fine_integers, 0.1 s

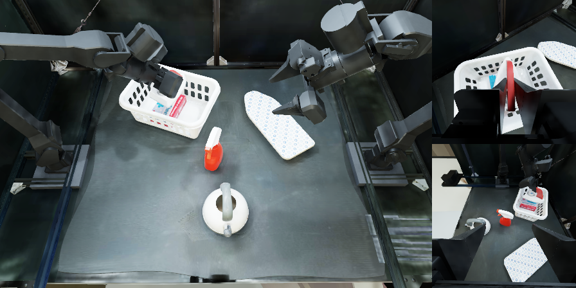R 12 -123 302, 4 77 -64, 100 -3 2, 86. L 193 154 173, 51 -39 -77, -60 -80 1, 8. Camera -420 12 777, 54 0 -84, -1 -100 0
1187,-12294,30205,-17263,-16965,-8326,8574,19302,15428,17345,26245,-8626,9477,780

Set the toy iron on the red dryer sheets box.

1187,-12294,30205,-17241,-16968,-8317,8576,19431,17592,16608,26675,-7553,9778,0
